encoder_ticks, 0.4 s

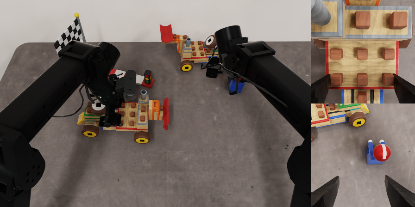R joints 12 116 104 -44 22 21, 524 -261 160, 57 -26 -78, -30 -95 10, 58. L joints -24 129 123 -75 13 69, 418 82 111, 2 -27 -96, -100 6 -4, 77. Camera 19 -5 714, 58 -3 -81, -4 -100 0
2189,3369,3236,1547,2294,2287,58,1773,3513,3444,1200,2200,2838,77

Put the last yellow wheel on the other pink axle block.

2191,3655,3588,1311,2520,2766,57,1777,3526,3388,1241,2239,2880,64
